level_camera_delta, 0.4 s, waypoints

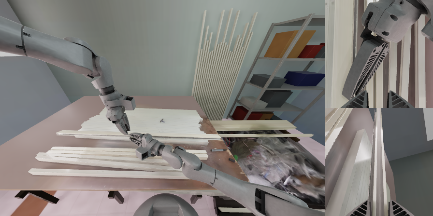R -209 490 411, -83 18 52, 0 -95 33, 20. L -202 387 363, 11 99 0, -3 1 -100, 22. Base. Camera 652, 0 54 84, 100 0 0

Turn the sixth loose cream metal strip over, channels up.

R486521526451501505480 L483521511500499504501 B500500500
